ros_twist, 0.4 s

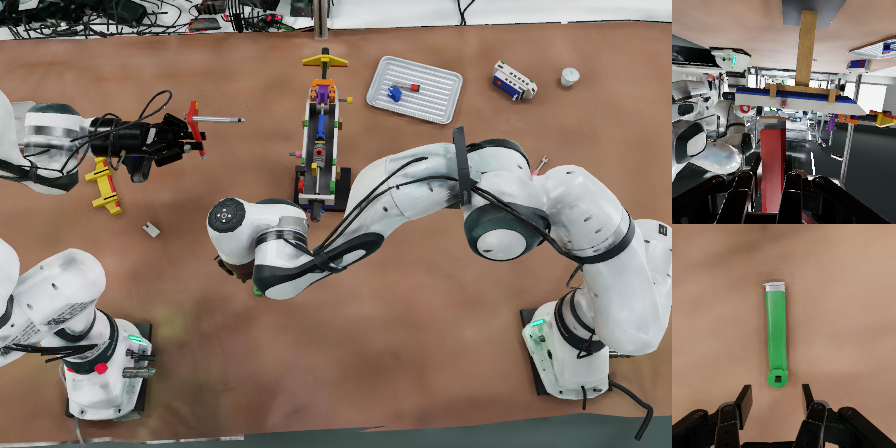R 136 187 68, 1 -1 -100, -33 -94 1, 53. L 394 291 277, -9 -100 0, 99 -9 -10, 24. Camera -271 20 1221, 43 -2 -90, -4 -100 0

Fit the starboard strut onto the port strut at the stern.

right_twist: {linear: {x: -0.001, y: -0.001, z: -0.059}, angular: {x: 0.00, y: 0.00, z: 0.00}}
right_gripper: {position: 0.054}
left_twist: {linear: {x: 0.000, y: 0.000, z: 0.001}, angular: {x: 0.00, y: 0.00, z: 0.00}}
left_gripper: {position: 0.000}
